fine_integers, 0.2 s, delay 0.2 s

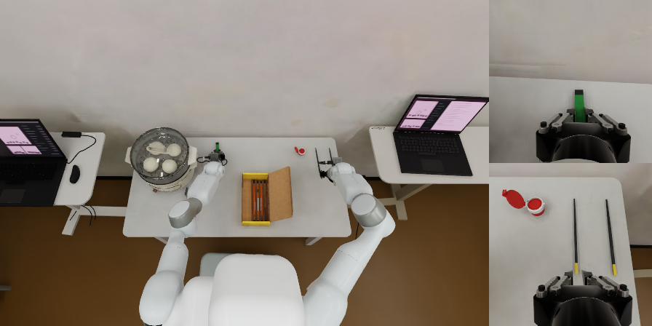R 655 -435 44, 37 3 -93, 7 -100 0, 19. L 809 169 10, 78 8 -62, 10 -100 0, 18. Camera 58 -16 1413, 43 1 -90, 3 -100 0
65543,-43461,4369,-30678,-1031,-5937,1887,80896,16862,1046,-27848,-1392,-13588,1798

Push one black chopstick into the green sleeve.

66165,-43426,3144,-30712,-1068,-5882,1838,80895,16862,1044,-27843,-1373,-13585,0
